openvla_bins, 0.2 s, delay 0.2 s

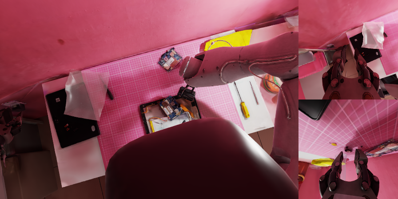R 185 -133 1034, 12 -15 98, -93 -37 6, 35. L -448 52 799, 5 -58 81, 100 7 -1, 21. Camera 1015, 0 -16 -99

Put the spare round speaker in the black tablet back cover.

128 128 129 128 128 128 75 128 128 128 128 128 128 45
